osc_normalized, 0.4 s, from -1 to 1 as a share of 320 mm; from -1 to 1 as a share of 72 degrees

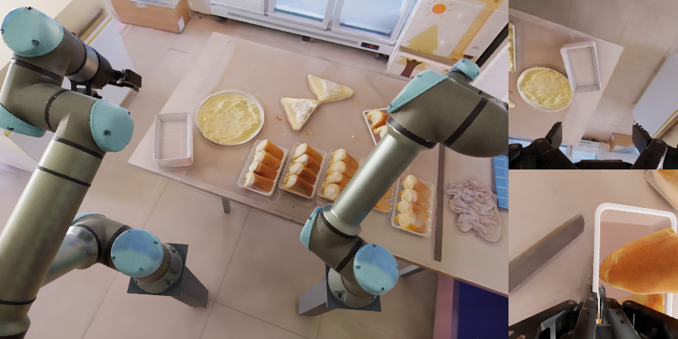R 599 -540 23, -8 33 -94, -19 92 34, 4. L 365 374 422, 48 1 -88, -2 100 0, 88. Camera -173 1 1012, 48 2 -88, 7 -100 1

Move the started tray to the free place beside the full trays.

[0.002, 0.000, 0.174, 0.000, 0.000, 0.000, 1.00, 0.000, 0.000, 0.000, 0.000, 0.000, 0.000, -1.00]
